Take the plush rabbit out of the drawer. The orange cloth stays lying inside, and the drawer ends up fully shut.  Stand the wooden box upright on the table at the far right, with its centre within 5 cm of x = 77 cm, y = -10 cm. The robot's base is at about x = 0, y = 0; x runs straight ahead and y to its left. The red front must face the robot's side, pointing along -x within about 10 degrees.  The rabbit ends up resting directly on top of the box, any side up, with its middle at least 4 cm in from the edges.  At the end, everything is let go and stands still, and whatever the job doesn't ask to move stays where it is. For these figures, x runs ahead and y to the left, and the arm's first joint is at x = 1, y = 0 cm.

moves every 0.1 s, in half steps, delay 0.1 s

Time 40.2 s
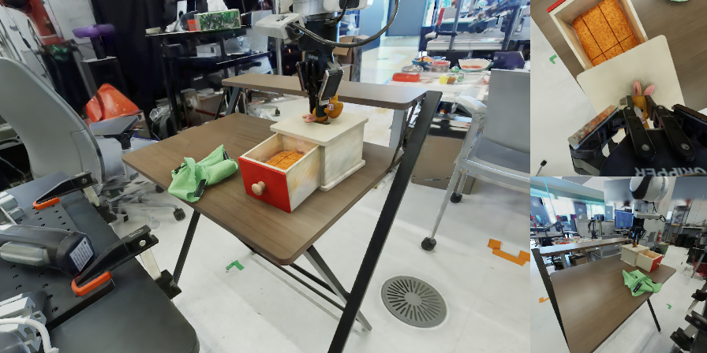C530 R525553395500600500468500595025e431448331

hold
hold
R499496498500500500529
R499496498499500498529
R499496498500500500530
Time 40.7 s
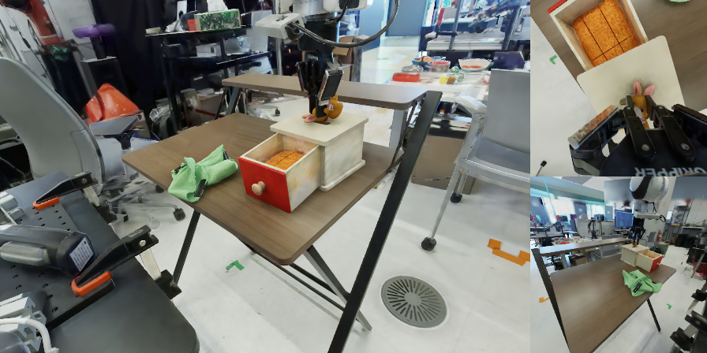C530 R525553395499600500468500595034e431448331

R499496498500500500521
R499478498500500500512
R499462498
R495442496
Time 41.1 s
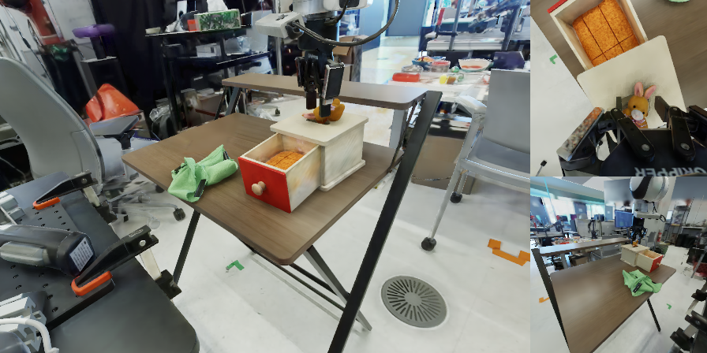C530 R525551396500600500468500595055e431446330

R491430491500498497500
R477442477503494493500
R459462463503490490500
R434492437507484485500
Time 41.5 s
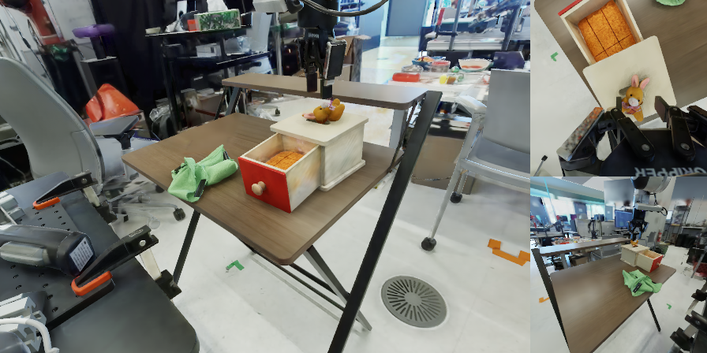C530 R525542395502600501466499594055e428440328

R414510419511478480500
R389522394514474475500
R359534372514470475500
R323558348511468478500
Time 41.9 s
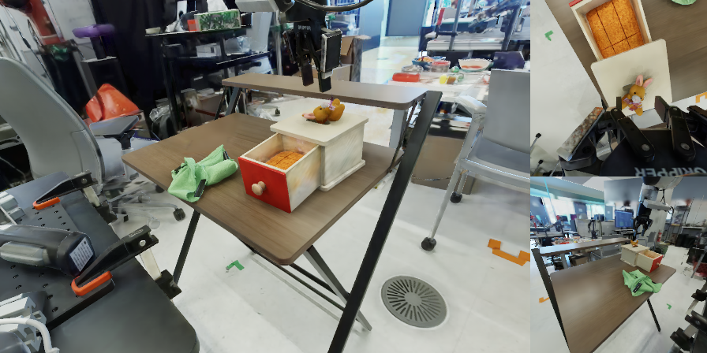C530 R525535391520597513455497589055e422425322

R284598324506466484500
R259640313502468489500
R248664308500468493500
R271674326499474498500
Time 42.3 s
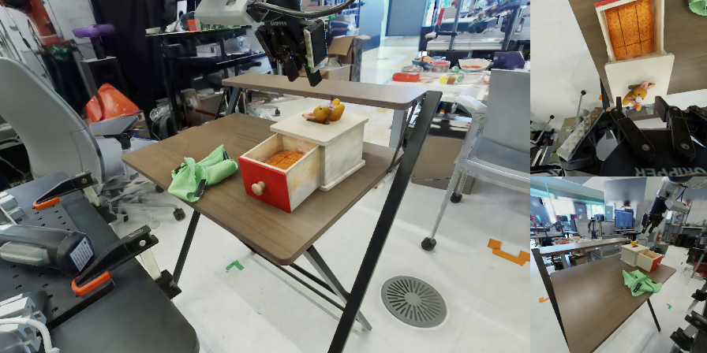C530 R510539377532591526440499580055e416414311

R311658356500480497500
R395620413503490493500
R464598462503496490500
R508582501504498492500
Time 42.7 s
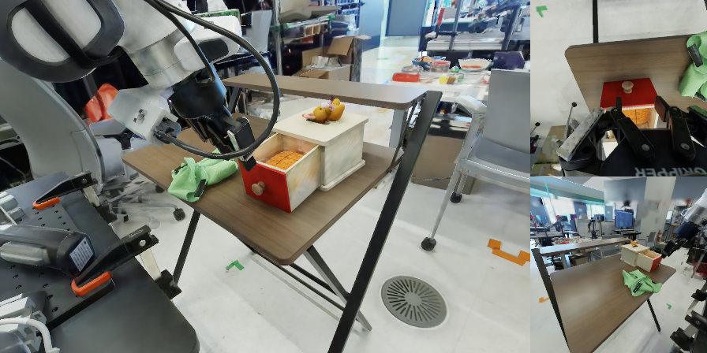C530 R485562358528592527433499574055e419415305

R530576518504500492500
R542556522503502493500
R548536523503502493500
R544518518503504493500
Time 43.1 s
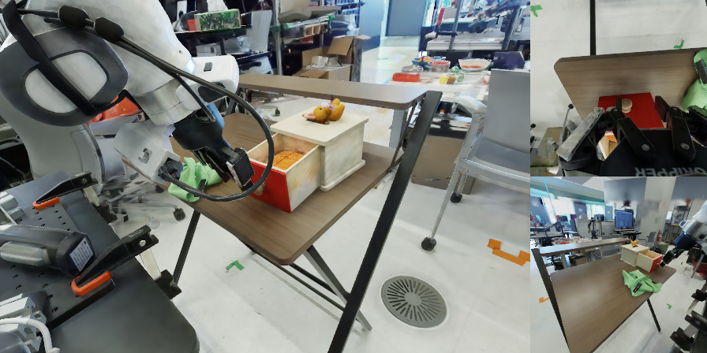C530 R485571360528592528432498573055e426421306

R537508511501504492500
R529504504500504493500
R524504500500504493500
R522502499501504494500
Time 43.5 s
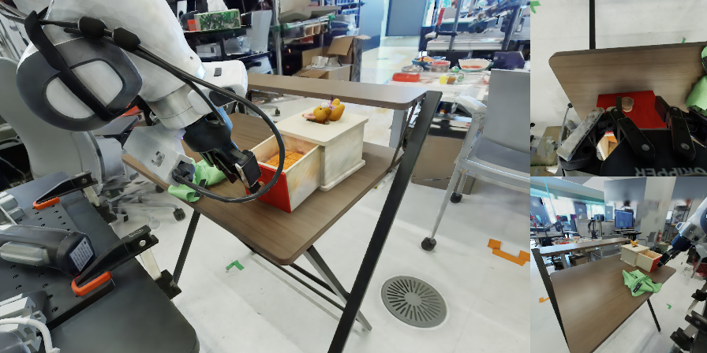C530 R487572361528592528432499573055e427423308

R523502498501504494500
R520504498502504496500
R514504500
R506504501
